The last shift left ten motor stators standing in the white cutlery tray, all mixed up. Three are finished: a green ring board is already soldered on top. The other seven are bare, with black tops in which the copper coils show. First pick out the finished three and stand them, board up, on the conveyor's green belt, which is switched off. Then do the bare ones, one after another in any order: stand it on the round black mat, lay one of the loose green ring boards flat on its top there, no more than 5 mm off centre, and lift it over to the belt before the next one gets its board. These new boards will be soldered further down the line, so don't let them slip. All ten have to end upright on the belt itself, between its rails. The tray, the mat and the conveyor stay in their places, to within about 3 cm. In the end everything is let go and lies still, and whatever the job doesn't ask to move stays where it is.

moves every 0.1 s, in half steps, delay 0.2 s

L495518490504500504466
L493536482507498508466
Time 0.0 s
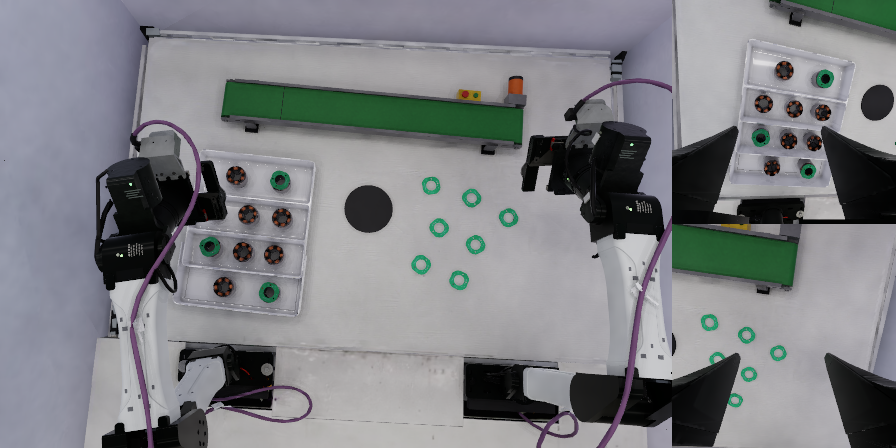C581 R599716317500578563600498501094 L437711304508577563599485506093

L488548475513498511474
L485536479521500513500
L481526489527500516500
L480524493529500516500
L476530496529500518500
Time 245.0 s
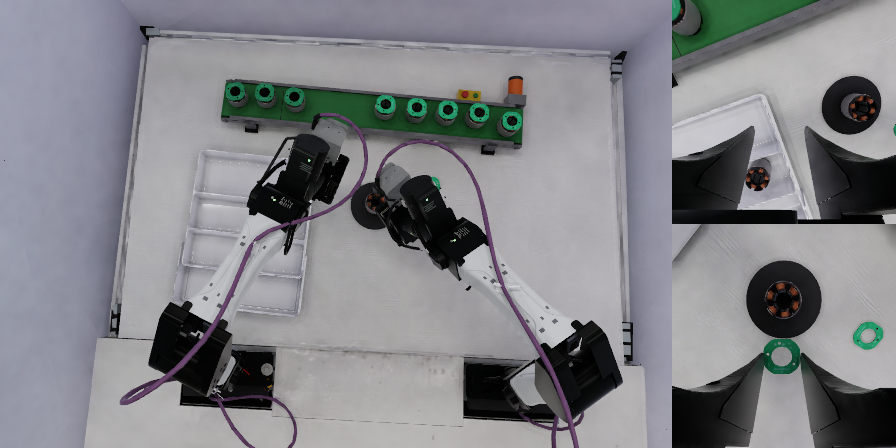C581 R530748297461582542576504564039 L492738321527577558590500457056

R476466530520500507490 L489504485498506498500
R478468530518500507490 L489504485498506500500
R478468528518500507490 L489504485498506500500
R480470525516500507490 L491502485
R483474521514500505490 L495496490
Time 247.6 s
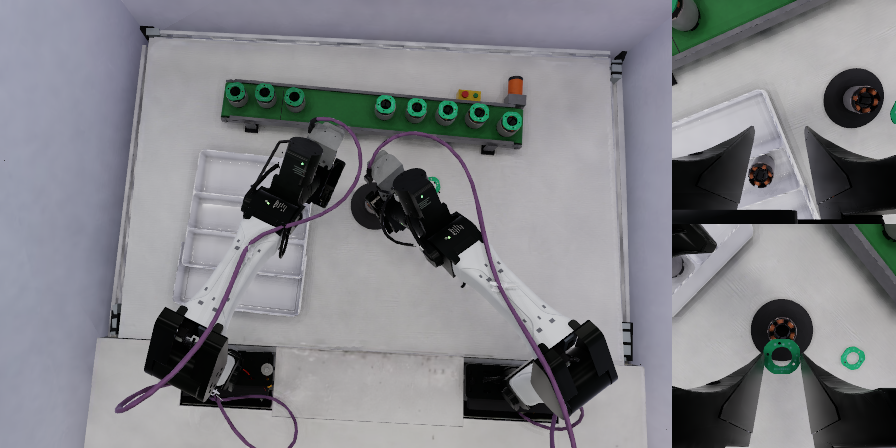C581 R523741304457574551576500564039 L491738319529577557589500454056

R485540519494502496490
R489536515
R491536511
R493538509
R493538510
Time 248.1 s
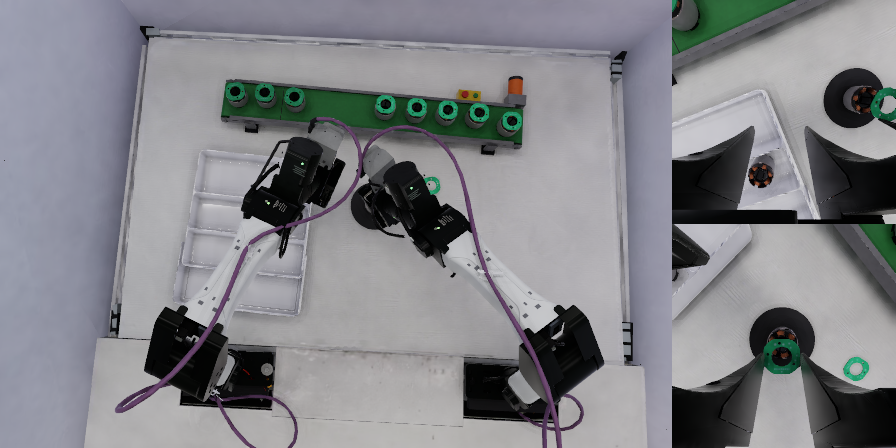C581 R521745307458576550576500565039 L491738319529577557589500454056

R495540510
R495542510
R495540510
R496540506
R498540504
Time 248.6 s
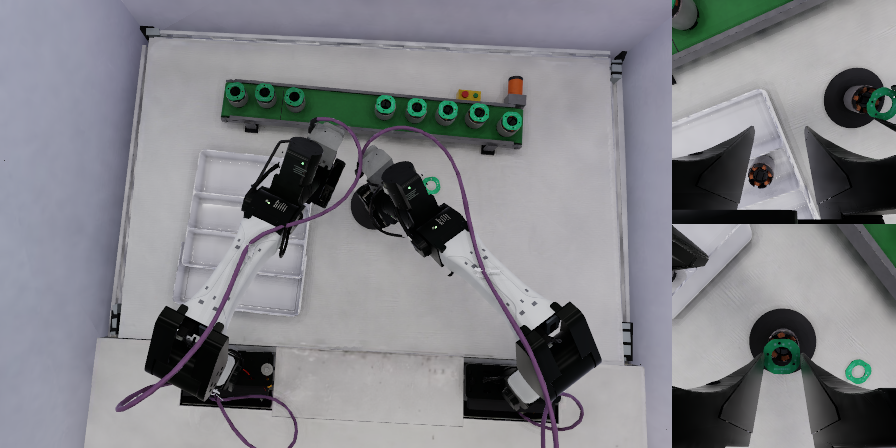C581 R520746307458576550576500565039 L491739319529577556589500454056

R500538504
R500538502
R500538502
R502536500
R502526498
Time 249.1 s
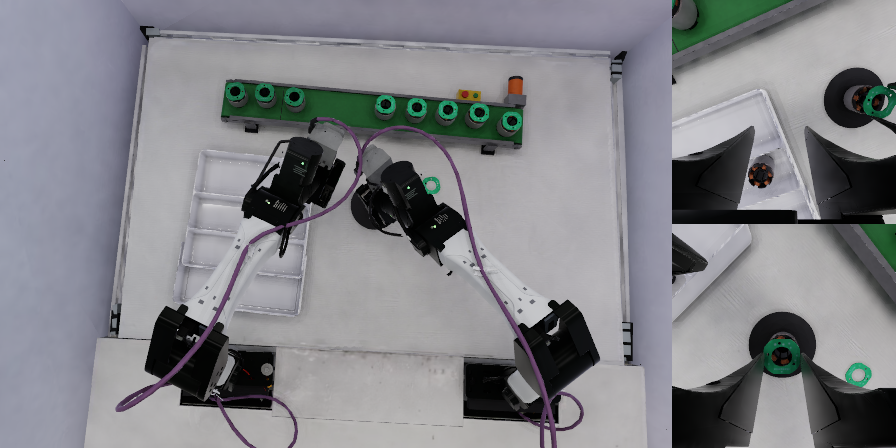C581 R520747308457575550576500565039 L491739319529577556589500454056

R502512498
hold
hold
hold
hold
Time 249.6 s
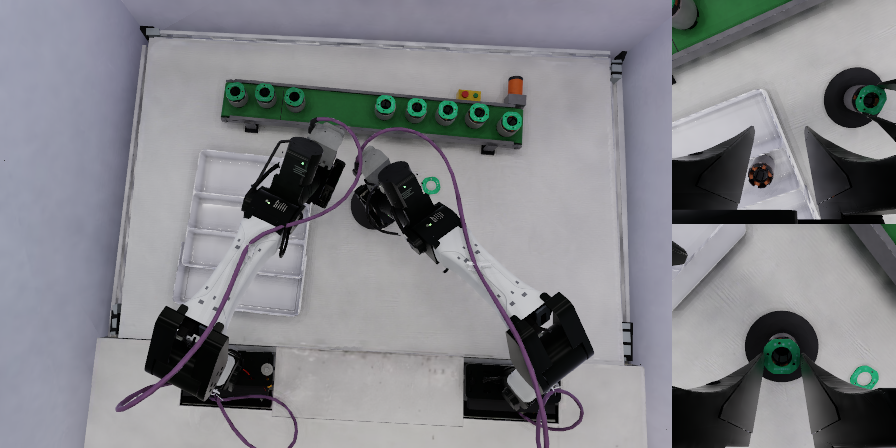C581 R520751308459577549577500564039 L491739319529577556589500454056

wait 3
R502500498500500500518
R502500498500500500518
R500500500500500500518
R500496502
R498482504504500504500
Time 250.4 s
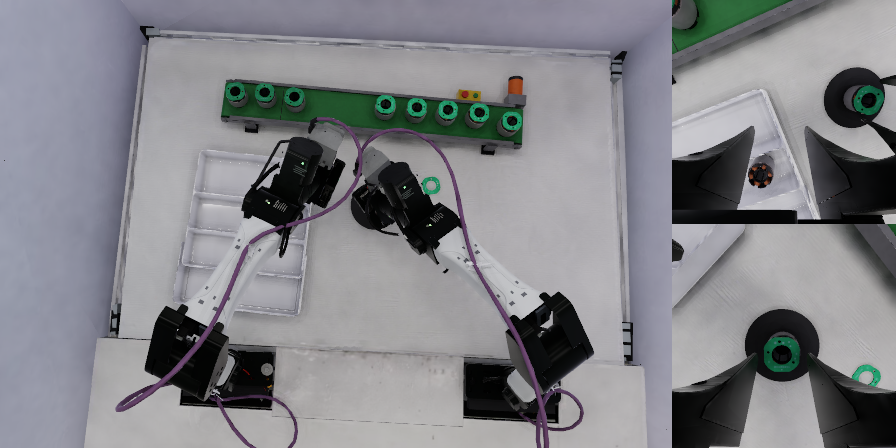C581 R520752308459577549577500564055 L491739319529577556589500454056

R496468504506500506500
R496456506508500505500
R494444506510500507500
R506430494510500507500
R517416481510500507500
R524402474508500505500
R528400472
R543418487 L522498497502500498510
